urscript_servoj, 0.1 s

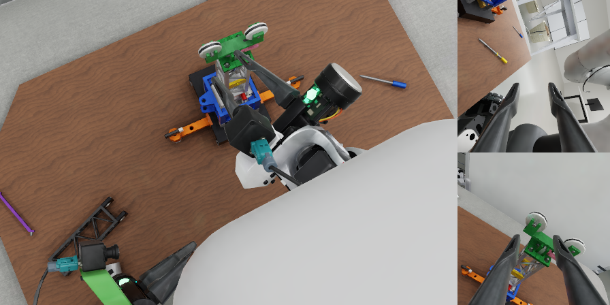R joints -29 -14 39 -38 -18 -10 68, 306 -35 286, 96 20 -19, 26 -85 47, 33. L joints 3 49 -30 -18 -99 -27 31, 170 90 150, 29 -95 -13, -33 -23 92, 29. Camera 151 45 817, 15 -8 -99, -45 -89 0
servoj([-0.5099, -0.2388, 0.6843, -0.6575, -0.3224, -0.1687, 1.1873]) # right
rq_move(50) # right
servoj([0.0579, 0.8472, -0.5174, -0.3101, -1.7326, -0.4645, 0.5383]) # left
rq_move(73) # left

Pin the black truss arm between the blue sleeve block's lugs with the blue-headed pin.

servoj([-0.5040, -0.2399, 0.6911, -0.6722, -0.3314, -0.1669, 1.2009]) # right
rq_move(44) # right
rq_move(75) # left
